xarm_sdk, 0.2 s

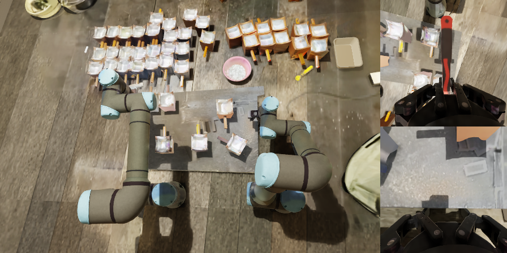R 430 -198 12, 0 5 -100, 100 -2 0, 88. L 443 463 308, 0 0 -100, -22 98 0, 25. Camera 1 -2 1441, 27 15 -95, 4 -99 -14
right.set_servo_cartesian([429.5, -198.3, 11.9, 179.8, -2.8, 89.0])
right.set_gripper_position(850)
left.set_servo_cartesian([442.6, 463.4, 308.1, -180.0, -0.1, -167.3])
left.set_gripper_position(247)

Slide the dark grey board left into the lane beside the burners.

right.set_servo_cartesian([427.4, -180.9, 13.0, 179.7, -3.0, 89.1])
left.set_servo_cartesian([444.6, 458.6, 315.6, -180.0, -0.1, -169.2])
left.set_gripper_position(4)
